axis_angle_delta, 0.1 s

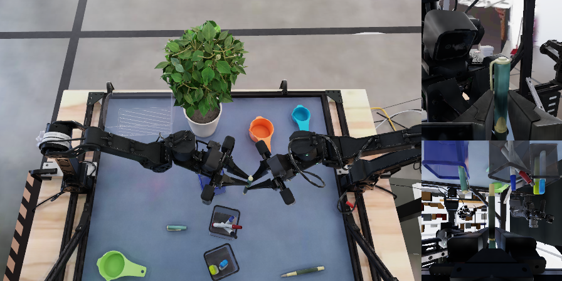R -61 -88 223, -35 87 -35, -93 -37 0, 11. L -61 -68 267, -39 -92 2, -92 38 -1, 11. Camera -295 29 1035, 41 -1 -91, -1 -100 1

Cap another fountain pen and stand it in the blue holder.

right position: 0.1 0.1 0.2; rotation: 0.57 0.26 -0.78 0.5; gripper: 0.0
left position: 0.0 0.0 -0.8; rotation: 0.99 -0.12 0.07 0.8; gripper: 0.0
